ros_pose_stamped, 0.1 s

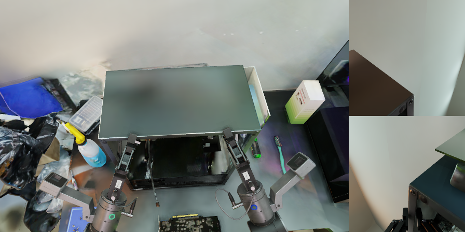R 353 -94 427, 69 39 61, 66 0 -75, 12. L 352 104 427, 69 -39 61, -66 0 75, 12. Camera 138 32 878, 50 -3 -86, -6 -100 0
right_pose: {position: {x: 0.3527, y: -0.0937, z: 0.4269}, orientation: {x: -0.414, y: 0.159, z: -0.574, w: 0.688}}
right_gripper: {position: 0.0122}
left_pose: {position: {x: 0.3523, y: 0.1037, z: 0.4266}, orientation: {x: 0.411, y: 0.159, z: 0.574, w: 0.690}}
left_gripper: {position: 0.0118}

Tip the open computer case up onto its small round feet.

right_pose: {position: {x: 0.3486, y: -0.0941, z: 0.4220}, orientation: {x: -0.413, y: 0.163, z: -0.574, w: 0.688}}
right_gripper: {position: 0.0000}
left_pose: {position: {x: 0.3513, y: 0.1058, z: 0.4188}, orientation: {x: 0.412, y: 0.165, z: 0.572, w: 0.690}}
left_gripper: {position: 0.0000}
